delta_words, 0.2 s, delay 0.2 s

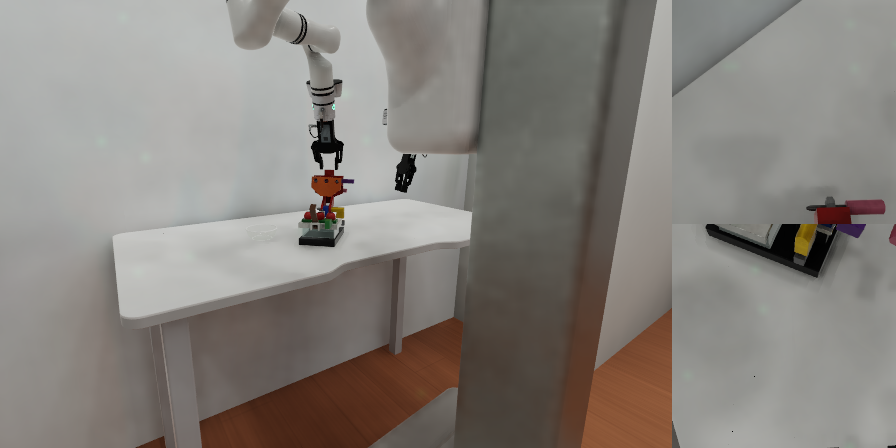R 198 143 1042, -21 98 -7, -25 1 97, 33. L -20 74 1014, 7 91 41, 99 0 -17, 37. Camera 273, 0 24 97, 100 0 0

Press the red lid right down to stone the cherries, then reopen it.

R tipaway 0 open 1 L right 1 down 11 away 4 tipaway 0 open 1
